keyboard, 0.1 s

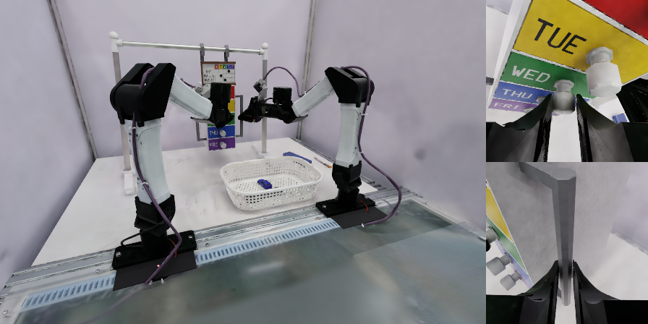R -5 220 1001, -90 -1 44, 44 0 90, 12. L -87 218 921, -19 16 97, 82 -52 25, 23. Camera 456, 0 40 91, 100 0 0

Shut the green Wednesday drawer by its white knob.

R> d1 w3 e1 x12 L> d1 s1 z17
